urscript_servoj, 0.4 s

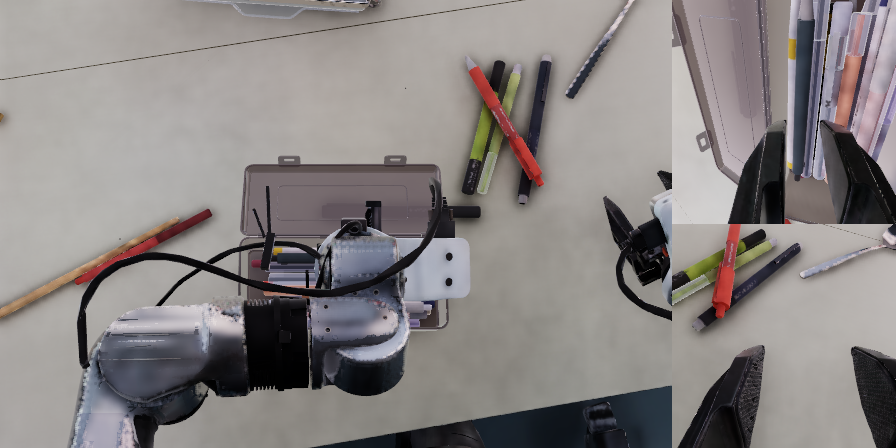R joints 7 -41 -22 -5 19 28 37, 293 -310 54, 85 17 -50, 27 -95 15, 49. L joints -88 4 -79 6 -15 87 -51, 270 -51 57, 23 -3 -97, -96 14 -24, 19. Camera 142 -15 844, 20 -3 -98, -15 -99 0
servoj([0.1293, -0.7100, -0.3799, -0.0888, 0.3319, 0.4894, 0.6425]) # right
rq_move(103) # right
servoj([-1.5322, 0.0731, -1.3729, 0.1122, -0.2648, 1.5212, -0.8824]) # left
rq_move(195) # left

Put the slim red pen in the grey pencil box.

servoj([-0.8372, -1.0576, 0.3012, 0.1314, 0.4086, 1.2347, 0.9409]) # right
rq_move(182) # right
servoj([-1.5446, 0.4644, -1.2906, 0.1204, -0.3496, 1.3790, -1.0501]) # left
rq_move(196) # left
